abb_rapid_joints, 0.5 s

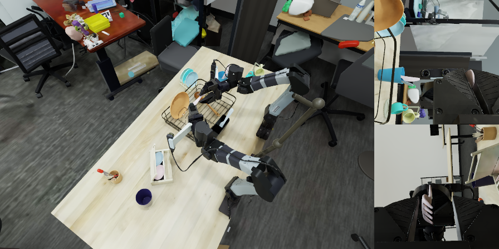R joints 13 78 42 33 -48 89, 359 -28 282, 50 87 -2, -3 0 -100, 45. L joints -13 68 38 30 31 -91, 370 61 291, 72 -70 -1, 2 0 100, 6. Camera 63 583 1060, 29 -46 -84, -85 -53 0
T_ROB_R: MoveAbsJ [12.7,77.9,42.1,33.5,-47.7,89.4], vmax, fine, tool0;
T_ROB_R: g_MoveTo 44.9;
T_ROB_L: MoveAbsJ [-12.6,68.2,38.3,29.8,31.5,-90.5], vmax, fine, tool0;
T_ROB_L: g_MoveTo 5.9;

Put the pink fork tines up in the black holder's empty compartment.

T_ROB_R: MoveAbsJ [12.9,77.9,43.2,35.3,-46.4,90.5], vmax, fine, tool0;
T_ROB_R: g_MoveTo 45.9;
T_ROB_L: g_MoveTo 0.0;
